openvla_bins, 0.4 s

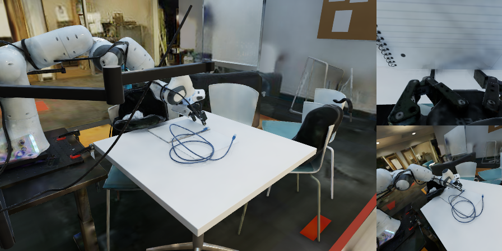R 67 -16 1479, 34 73 60, -65 -28 71, 79. Camera 534, -1 -93 -37

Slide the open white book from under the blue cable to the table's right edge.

118 131 123 112 111 139 229
